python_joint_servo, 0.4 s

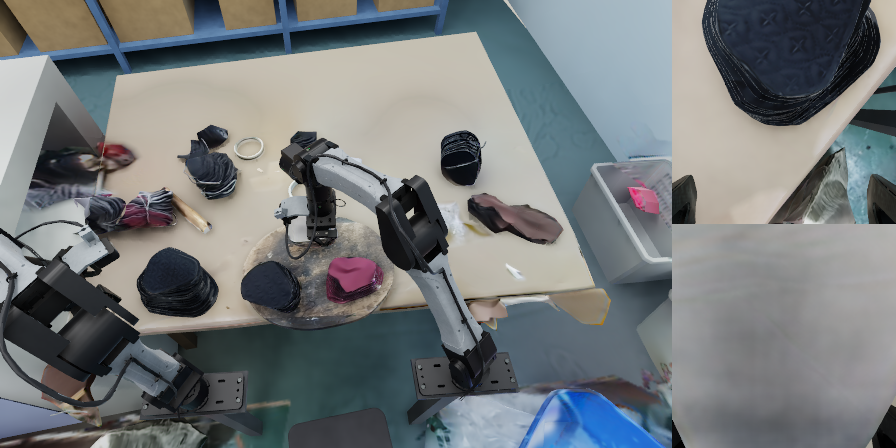R joints 38 133 117 -76 0 -50, 349 -4 58, -2 -2 -100, 100 -3 -2, 82. L joints 55 88 74 -82 23 107, 189 439 152, 26 -31 -92, -77 -64 0, 84. Camera -162 -13 861, 54 -2 -84, -7 -100 -2
right.servo_j([0.669, 2.322, 2.042, -1.319, 0.003, -0.871])
right.gripper.move(0.082)
left.servo_j([0.968, 1.544, 1.293, -1.436, 0.398, 1.872])
left.gripper.move(0.084)

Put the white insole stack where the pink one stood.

right.servo_j([0.670, 2.311, 2.070, -1.330, 0.007, -0.871])
right.gripper.move(0.078)
left.gripper.move(0.083)
